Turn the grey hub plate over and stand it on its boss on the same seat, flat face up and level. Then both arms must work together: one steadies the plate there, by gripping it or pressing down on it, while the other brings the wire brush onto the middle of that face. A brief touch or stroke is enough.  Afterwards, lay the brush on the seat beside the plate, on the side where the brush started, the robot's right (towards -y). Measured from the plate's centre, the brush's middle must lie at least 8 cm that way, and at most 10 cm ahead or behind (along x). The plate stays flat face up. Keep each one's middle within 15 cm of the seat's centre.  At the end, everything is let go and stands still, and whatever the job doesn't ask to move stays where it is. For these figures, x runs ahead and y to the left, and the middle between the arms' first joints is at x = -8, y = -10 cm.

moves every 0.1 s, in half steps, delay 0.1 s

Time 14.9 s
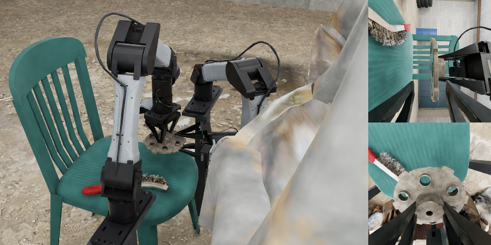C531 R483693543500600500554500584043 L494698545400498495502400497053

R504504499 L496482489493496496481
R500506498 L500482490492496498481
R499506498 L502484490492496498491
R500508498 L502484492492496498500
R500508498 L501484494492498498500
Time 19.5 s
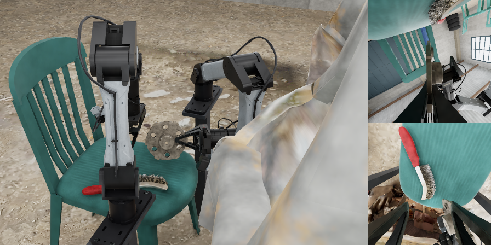C531 R461689529501600496510504599070 L493696544400499491509478403006

R443532479504472501500 L499504504611500509495
R446536477504474501500 L499504504613500508496
R447540482504476501500 L500504502611502507495
R451544480502478500500 L500504502607502508496
R466530486500486500500 L500502502579500506495
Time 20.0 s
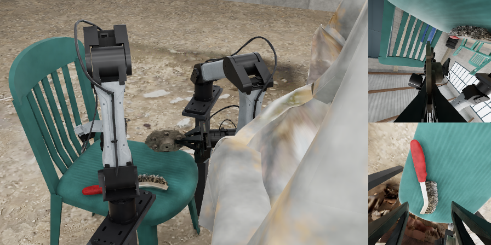C531 R450698524501600499493501600070 L492696544400500491508545411006

R475530486498492500500 L500502502577500505495
R478530489 L500502502575500505495
R478530489 L500502502573500505496
R480526487 L500502502567500505495
R483522492 L500500500556502505495
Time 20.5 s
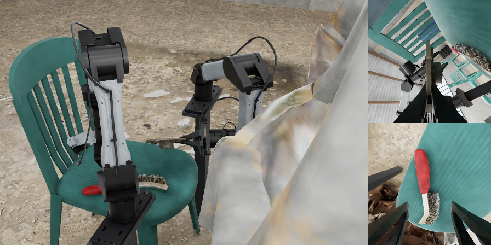C531 R445704521501600500487501599070 L492696545400500491506580441006

R487516495 L500500500542502504495
R489514495 L500502502551500503495
R486514497 L499502504561500504496
R487516495 L500502502570500506495
R487518495 L500502500577500505495
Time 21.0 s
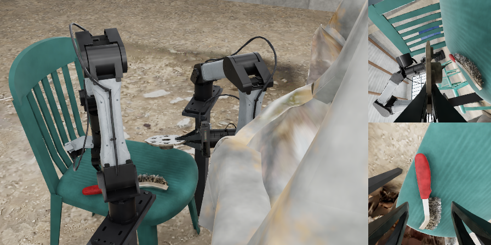C531 R443708521501600500488500599070 L492696545400501491503595470006

R489512495 L500502500558500505495
R493506496 L500502500538500503495
R494502499 L500502500520500501495
R494502501 L500502500512502501496
R494502501
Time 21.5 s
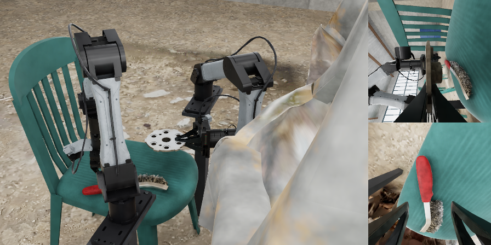C531 R442709520501600499488501599070 L492696545400501491501600497006

R494502501
R496502501
hold
hold
hold
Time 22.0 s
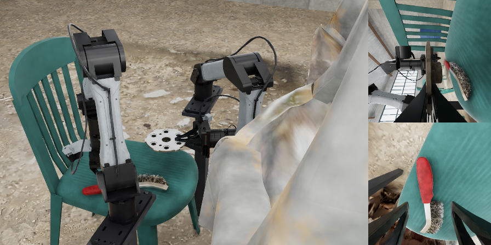C531 R442710519501600499488501599070 L492696545400501492501600500006

R497498503
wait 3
R499498504
R499498504
R495512497500498500500 L501530506
R492524492500496500500 L501560513
R491528486 L500570516
R499532479496496499500 L500570529
R505532479494496499500 L503560530
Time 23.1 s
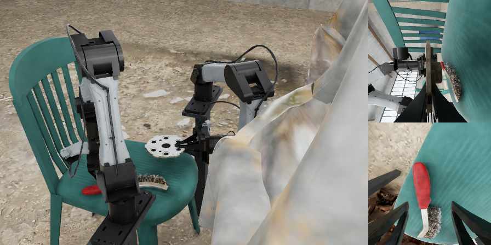C531 R440713520500600501486499599070 L492703547400501493502600498006

R506532481494496499500 L506554528
R506526483496496499500 L504546528
R506522483496494499500 L502538525
R506518483496494499500 L501534521
R506516483496494499500 L502530519
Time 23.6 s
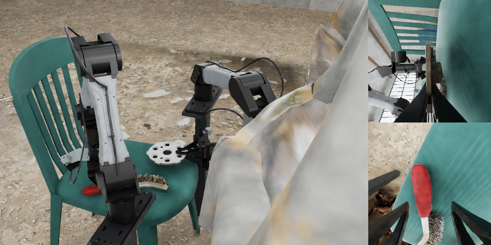C531 R440717520500600501485499599070 L493712551400502493502600498006

R506512483496494499500 L501522515
R506514485496496499500 L501520513
R506516485496496499500 L500522510
R506518485496496499500 L500526510
R506518483496496499500 L500528510
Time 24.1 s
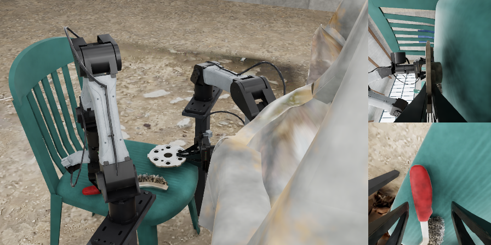C531 R440719520500600501485499599070 L493715552400502493502600498006

R506514483496496499500 L500522508
R506510483494496499500 L498516508
R506506485496496499500 L498510508
R505506487 L498510508
R505504487 L498510508
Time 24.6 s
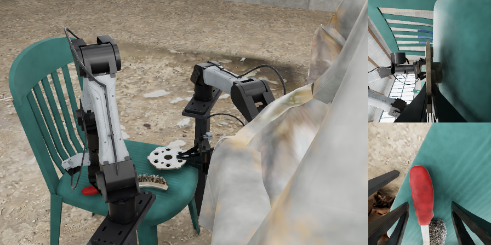C531 R440721519500600500485500599070 L493717552400502493502600498006

R505504487 L498510508
R505504489 L499508506
R502502492 L500504502
hold
hold
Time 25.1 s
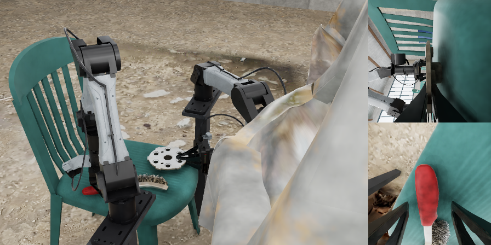C531 R440721518501600499483501599070 L493718553400501493501600500006

hold
hold
R500498502500500500460
R500498502500500500460
R500498502500500500460
